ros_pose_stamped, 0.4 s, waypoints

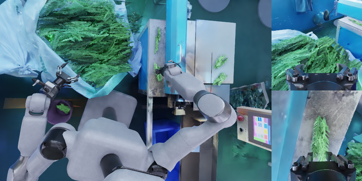R 498 -212 643, 18 5 -98, -59 80 -7, 33. L 297 329 768, 77 -20 -60, -27 -96 -3, 88. Camera 278 97 1717, 1 -18 -98, 33 -93 18
right_pose: {position: {x: 0.4985, y: -0.2116, z: 0.6432}, orientation: {x: -0.314, y: 0.945, z: -0.007, w: 0.095}}
right_gripper: {position: 0.0326}
left_pose: {position: {x: 0.2965, y: 0.3293, z: 0.7675}, orientation: {x: 0.885, y: -0.128, z: 0.445, w: 0.050}}
left_gripper: {position: 0.0878}

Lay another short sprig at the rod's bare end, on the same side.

right_pose: {position: {x: 0.4985, y: -0.2268, z: 0.7831}, orientation: {x: -0.239, y: 0.966, z: -0.011, w: 0.101}}
right_gripper: {position: 0.0000}
